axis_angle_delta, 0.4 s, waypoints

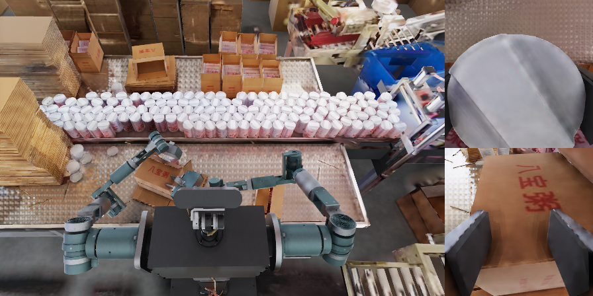R 364 202 165, 45 79 -41, 87 -50 0, 40. L 539 218 125, 23 -11 -97, -41 -91 1, 62. Camera -179 -14 1314, 54 -3 -84, -2 -100 2

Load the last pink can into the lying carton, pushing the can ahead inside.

right position: 0.0 -0.2 -0.3; rotation: -0.72 0.57 -0.39 1.4; gripper: 4.0
left position: -2.0 0.9 -0.2; rotation: 0.82 0.53 0.22 0.4; gripper: 2.1
